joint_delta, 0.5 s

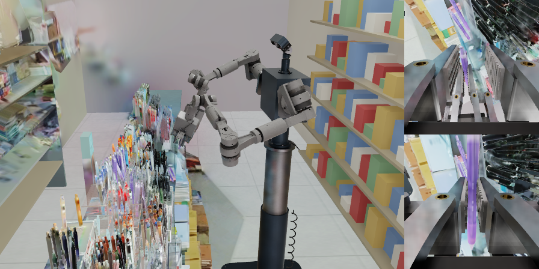R joints -14 101 48 -72 35 110 -7, 467 11 203, 36 -7 -93, 91 -20 36, 8. L joints 21 61 -40 -102 -76 65 -146, 486 104 246, 21 -59 -78, 88 -24 42, 26. Camera 556 1836 912, -10 -93 -34, -99 10 0

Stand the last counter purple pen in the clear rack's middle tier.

R500500500500500500500492 L530525495495514476460501
